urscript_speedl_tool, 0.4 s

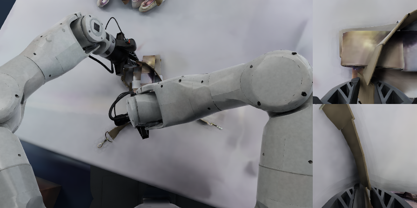R -62 851 159, -20 98 6, -27 -11 96, 12. L -71 827 360, 53 85 0, 1 0 -100, 12. Camera 869, 0 97 24, 100 0 0

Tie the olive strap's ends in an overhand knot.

speedl(in_tool([0.015, -0.001, -0.069, 0.01, 0.00, 0.01]), a=5) # right
rq_move(255) # right
speedl(in_tool([0.000, 0.003, -0.017, 0.00, 0.07, 0.01]), a=5) # left
rq_move(255) # left
